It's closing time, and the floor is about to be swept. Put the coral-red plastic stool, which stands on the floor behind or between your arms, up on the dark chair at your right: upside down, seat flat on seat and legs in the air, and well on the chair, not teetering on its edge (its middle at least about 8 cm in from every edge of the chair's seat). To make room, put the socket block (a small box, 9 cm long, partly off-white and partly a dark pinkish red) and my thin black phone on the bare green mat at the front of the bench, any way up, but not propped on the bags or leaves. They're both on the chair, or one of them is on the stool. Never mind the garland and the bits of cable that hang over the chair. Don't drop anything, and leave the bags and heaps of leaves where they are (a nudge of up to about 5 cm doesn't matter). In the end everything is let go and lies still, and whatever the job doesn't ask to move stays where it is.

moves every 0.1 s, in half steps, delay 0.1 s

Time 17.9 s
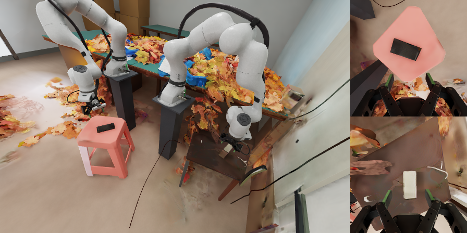C541 R618688391521596521570500429086e574526417 L378677433500600500438500421085e342525497

R502516499 L516522494500458500500e488530493
R502520499 L519530492502450499500e487540492
R503524498 L522534490502446499500
R503528498 L521536488501444497500
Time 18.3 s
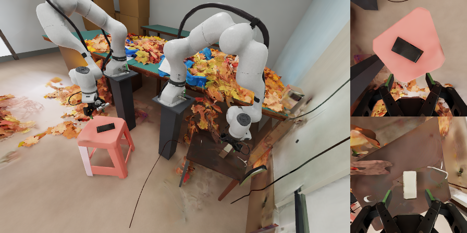C541 R618689391520596521570501429086e574526417 L380680433499600500456499410085e341528496

R505532497 L519536489501444497500
R508534494 L519536489501442497500
R512536492 L521536488502442499500e492546488
R513536491 L523536487502442499500e494546487
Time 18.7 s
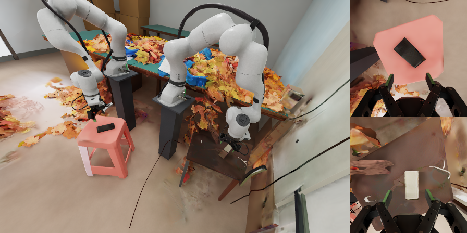C541 R617690391520596521570501429086e574527416 L382684432499600500482500402085e340533494

R515538490499502498500 L524536486502442499500
R518538491 L525536488501442497500
R518540491 L524536489501442497500
R518538491 L524536489502442499500
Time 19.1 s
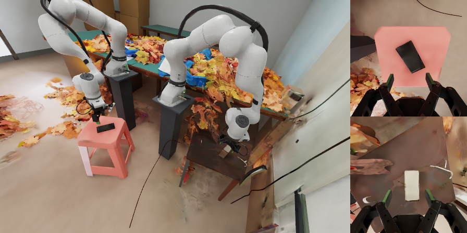C541 R617693391519596521570502429086e575529416 L385688431500600500509500400085e339538493

R518538491 L524536489502440499500
R518536491 L525538488500442500500e506544484
R518534491 L524540489500446500500
R516534492 L519548492502458499500
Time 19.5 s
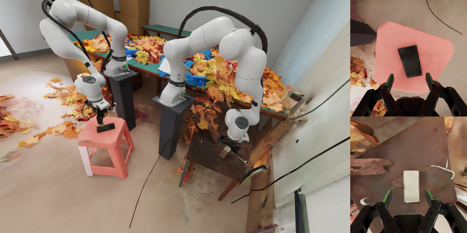C541 R617695391519596521570502428086e576531415 L388693430499600500537500407085e340544491

R516532492 L514552493502472499500
R516530492 L513552494501480497500
R514528493 L509548496501486497500
R514526493 L506542498500488500500
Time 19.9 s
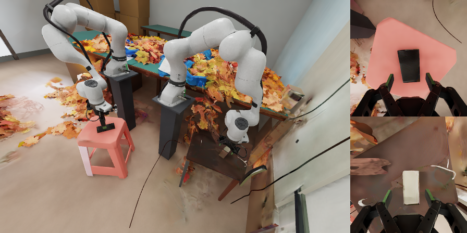C541 R617696391519596521570502428086e576532415 L389698429500600500543500410085e340548491

R514526493 L505536497500490500500
R514526493 L505532497500490500500e504532495
R514526493 L505530497500492500500e502530496
R514526493 L506530498500492500500
